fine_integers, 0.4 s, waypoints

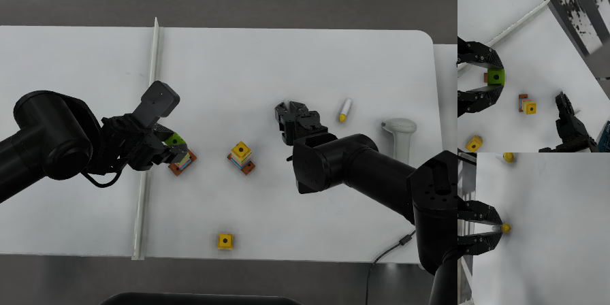R 600 -156 19, 63 10 -77, -15 99 0, 13. L 464 96 148, 35 -35 -87, -70 -71 0, 31. Camera 116 -23 1155, 31 1 -95, 2 -100 0
60031,-15637,1899,-1856,24385,684,1340,46368,9553,14755,26457,-10843,7016,3105

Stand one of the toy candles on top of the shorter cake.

60100,-15690,1899,-1843,24384,686,244,46315,9491,14646,26464,-10797,7010,5156
